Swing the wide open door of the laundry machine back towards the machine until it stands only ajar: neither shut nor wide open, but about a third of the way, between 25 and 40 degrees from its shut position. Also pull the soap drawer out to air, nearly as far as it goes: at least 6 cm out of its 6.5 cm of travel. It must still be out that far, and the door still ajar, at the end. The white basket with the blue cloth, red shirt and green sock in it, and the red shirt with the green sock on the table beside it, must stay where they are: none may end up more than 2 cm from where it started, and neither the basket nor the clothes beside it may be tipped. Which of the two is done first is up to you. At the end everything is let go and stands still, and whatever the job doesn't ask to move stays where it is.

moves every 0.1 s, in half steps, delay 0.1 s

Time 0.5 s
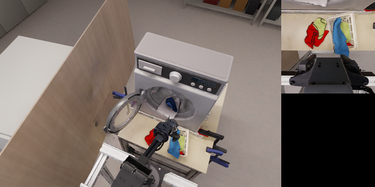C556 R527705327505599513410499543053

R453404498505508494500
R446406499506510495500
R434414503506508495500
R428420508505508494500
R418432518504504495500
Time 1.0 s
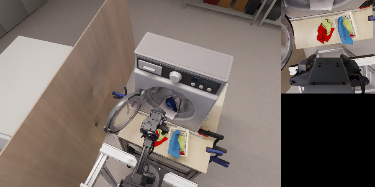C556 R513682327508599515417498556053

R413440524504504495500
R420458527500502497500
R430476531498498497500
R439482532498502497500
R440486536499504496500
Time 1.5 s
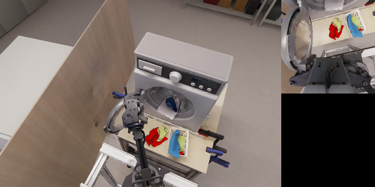C556 R494669332510598518423496563053

R441490541499504496500
R442494542498504494500
R444498546498504494500
R445502547499504496500
R467506533
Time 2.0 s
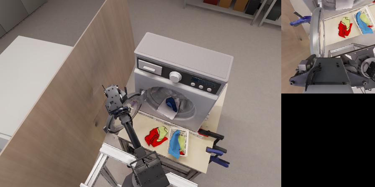C556 R479666342511598518427496568053

R480512523496498495500
R481514522
R488528517
R494536512
R499532508
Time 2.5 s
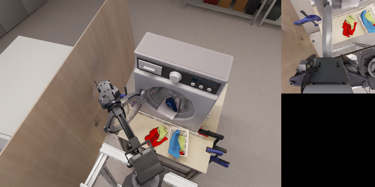C556 R473669346512598517427497569053

R501522504
R502520503
R502522506
R502522503
R502520503
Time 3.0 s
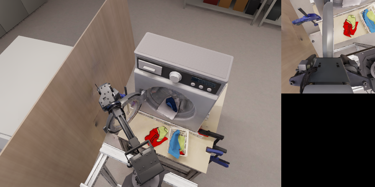C556 R473673347512598516427497569053

R502520503
R502518503
R502514503
R502510503
R501506504
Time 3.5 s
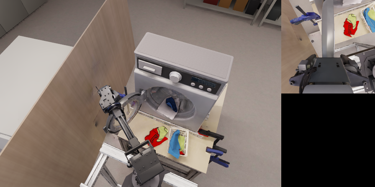C556 R473677346512598516428498569053

R501504504
R504502505
R504502505
R501504504
R501502504
R504502505
R504504505
R501502504
R502502503
R504504505
R502502506
R501504504
R504502505
R504502505
R501504504
R501502504
R502502503
R504504505
R504502505
R502502503
R501502504
R502504506
R504504505
R512502496505492496500
R519502488504482495500
R534502479505472494500
R543498474511466494500
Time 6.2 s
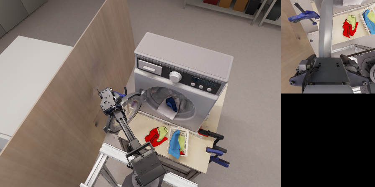C556 R475678344512598518420499560053

R550498474511466494500
R554496476511466494500
R555498480509468495500
R559498482510470497500
R563500487510470497500
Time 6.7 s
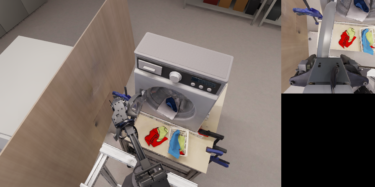C556 R485678339508596528405499531053

R561500488510470497500
R562500492510472500500
R565498496510474500500
R567500499510476500500
R568500503512474499500
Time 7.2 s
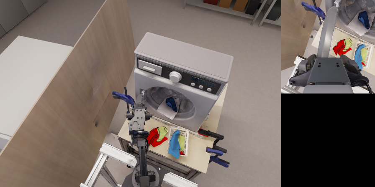C556 R498677338496593536400497495053

R568500506510476500500
R569500507510478500500
R567502512507476500500
R567506514504474502500
R561506516502476503500
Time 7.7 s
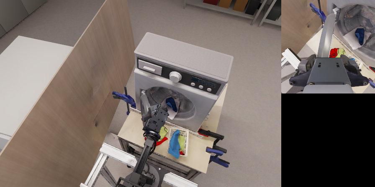C556 R511677340483588543407500464053

R552506515501482504500
R541506514501484504500
R534504512500486503500
R529504511500488503500
R523504510500490503500
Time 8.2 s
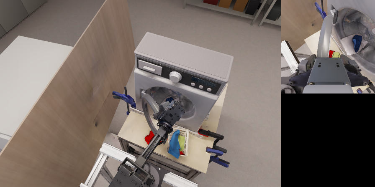C556 R520677344473587541416499447053

R522504509501492502500
R518506507501494502500
R516504508500494503500
R518502507500492503500
R518504507500494503500
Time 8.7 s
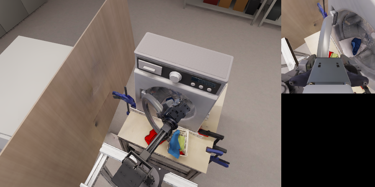C556 R522677346469586540420499440053

R512504503
R508502501
R508504501
R507504500
R507504500
R507504500
R507504500
R507504500
R507504500
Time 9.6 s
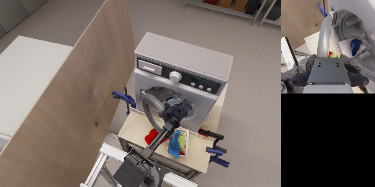C556 R523677347467586540421498438053

R506502501
R504500499
hold
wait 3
R497478500500500497500
R493456500504500495500
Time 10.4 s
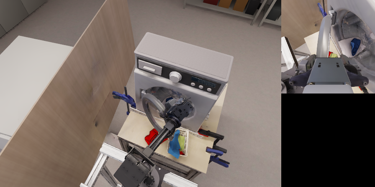C556 R524677347467586540422498438053

R486448505512500483500
R480452507519500473500
R473452508524498466500
R470454510529498465500
R464458512527498466500
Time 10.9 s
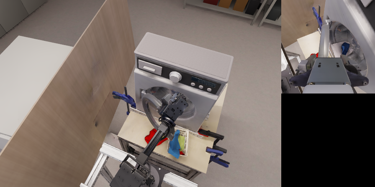C556 R522666349481584550422519440053

R463462514524498466500
R458466517524498466491
R456468519526496468491
R453472521527494469489
R454474523527496469493
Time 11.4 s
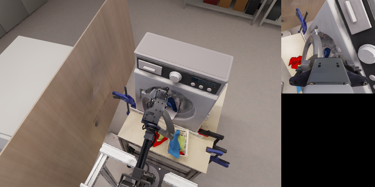C556 R515656353508573568432553450044

R453478524524492469490
R454480525524492469493
R458482527524494469491
R458484530524492469494
R460488533522492470500
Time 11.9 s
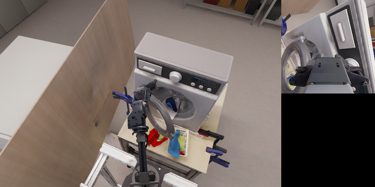C556 R509649360528552581450580466029

R464492535522492470500
R472500539520492470500
R478502540520494470500
R485502539521496471500
R487506535515494473500
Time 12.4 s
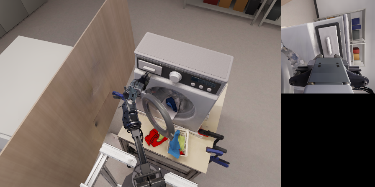C556 R505644369540520589477597488027

R490508526508494481500
R493508520507494487500
R496506518509496488500
R498508517506498488500
R499508516504498489500
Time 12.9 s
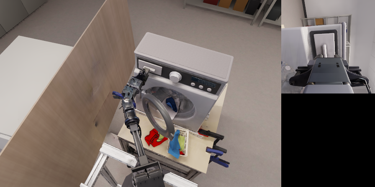C556 R504644374541507591490599497027

R504508515504496489500
R505508514503498490500
R503508510502498493500
R499506506
R497508502
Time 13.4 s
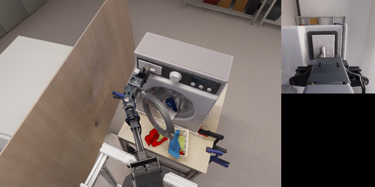C556 R505643376541500591497600502027

R496508501
R496506501
R494506502
R494506502
R496504501
R496504501
R494506502
R498506507
R501504512
R502504516
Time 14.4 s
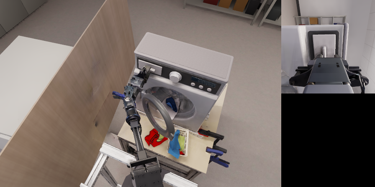C556 R506644377541500591498600501027

R502502516
R501500514
R503500513
R501500514
R500500500500500500500
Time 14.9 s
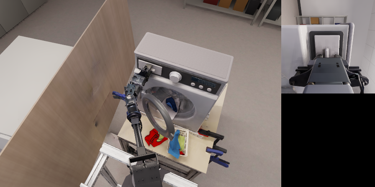C556 R507645380541501591497600500027

R500500500
hold
hold
R495502504500496500489
R491502505500494500489
R492504503499496498478
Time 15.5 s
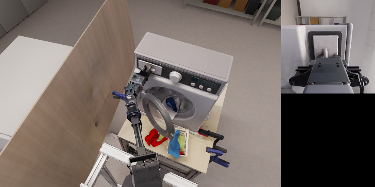C556 R507645380541500591498600501018

R495506504497496500482
R495500504500496500493
R495498504501496502494
R495498504500496500494
R493498498
R491498492
R489498489
R486498485
R487498483
R484496479
R484494479
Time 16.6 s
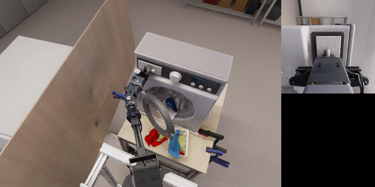C556 R506646379541501591498600499007

R484496479
R484496479
R483496478
R484496477
R484496477
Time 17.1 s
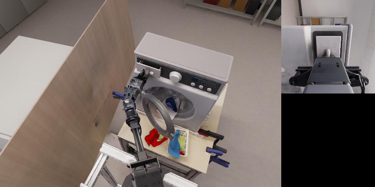C556 R505646376541502591498600499007

R483494478
R484496479
R484496479
R486494478
R486494478
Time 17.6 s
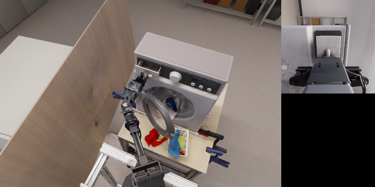C556 R503646372541502591498600499007

R486496478
R486496478
R486496478
R483494478
R484494477
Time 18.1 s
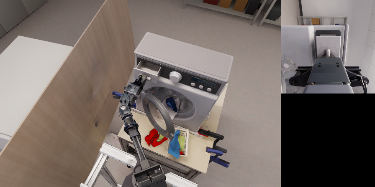C556 R501646369541502591498600499007

R486494478
R486494478
R486496478
R486496478
R486494478
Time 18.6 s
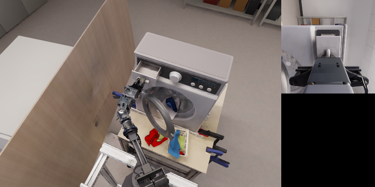C556 R500646366541502591498600499007

R487494480
R500500500500500500494
R500500500
R495496494
R495498494
R496500495500498500514
R496500495500498500512
R495500494500498500508
R495500494
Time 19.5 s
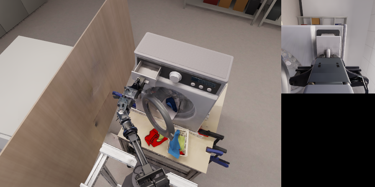C556 R500646365541502591498600499018

R496498495
R496498495
R488498481501498502510
R483498468501498502510
R478494461501496502518
R479492466501496502513
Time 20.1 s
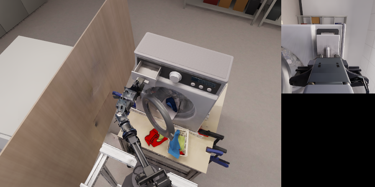C556 R498646361542502591499600499033

R482492471501496502507
R484494477
R486484478501496502514
R487474477501496502513
R491480482501496502507
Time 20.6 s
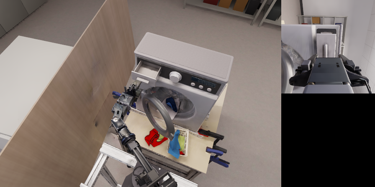C556 R496644357542503591500600497049

R494490489
R495496494
R496496495
R498498494
R498498494
R498496494
R498496494
R498496494
R498496494
R498498494
R498498497
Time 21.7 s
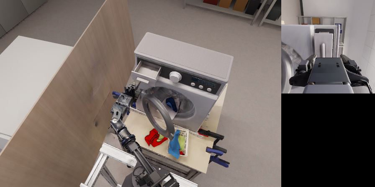C556 R495642355541502591499600498052

hold
hold
hold
hold
hold
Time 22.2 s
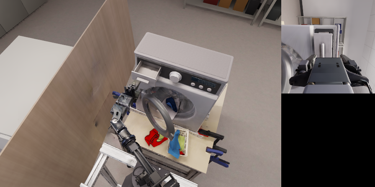C556 R495642355541502591499600498052

hold
hold
hold
hold
hold
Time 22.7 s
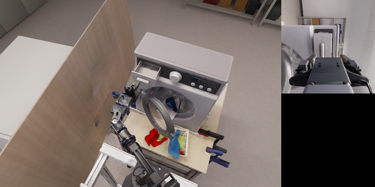C556 R495642355540502591499600498052

hold
hold
hold
hold
hold
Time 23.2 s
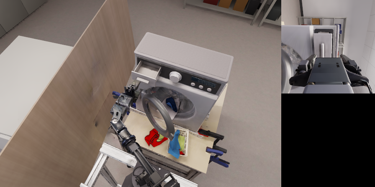C556 R495642355540502591499600498052

done
